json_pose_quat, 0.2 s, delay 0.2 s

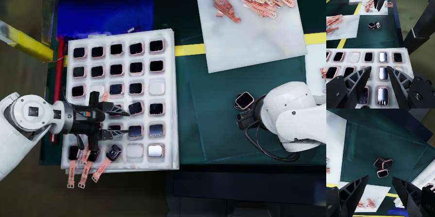R 311 -21 103, 23 19 -95, -44 90 8, 55. L 266 328 119, 4 -59 -81, -100 -6 -1, 38. Camera 155 -8 893, 18 28 -94, 5 -96 -27
{"right": {"position": [0.311, -0.021, 0.103], "rotation": [0.136, -0.217, 0.964, 0.070], "gripper": 0.055}, "left": {"position": [0.266, 0.328, 0.119], "rotation": [0.209, 0.690, -0.653, 0.229], "gripper": 0.038}}

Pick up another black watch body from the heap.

{"right": {"position": [0.294, 0.024, 0.054], "rotation": [0.177, -0.266, 0.945, -0.072], "gripper": 0.054}, "left": {"position": [0.272, 0.325, 0.130], "rotation": [0.211, 0.690, -0.653, 0.228], "gripper": 0.039}}
